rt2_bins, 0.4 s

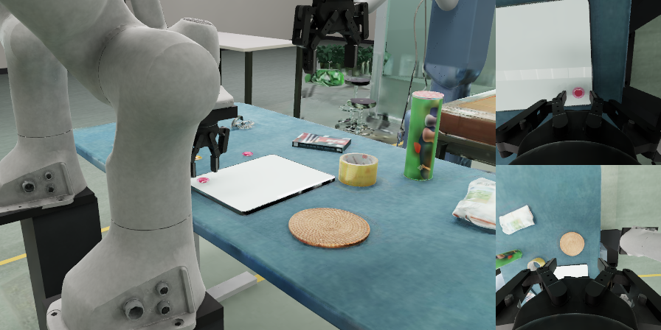R 333 -256 319, 1 -1 -100, -100 2 -1, 85. L 297 94 44, 0 0 -100, -100 2 0, 50. Camera -265 -823 449, 56 75 -35, 80 -60 0

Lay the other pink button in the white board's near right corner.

0 128 128 128 128 128 128 0 173 151 153 128 128 128 105
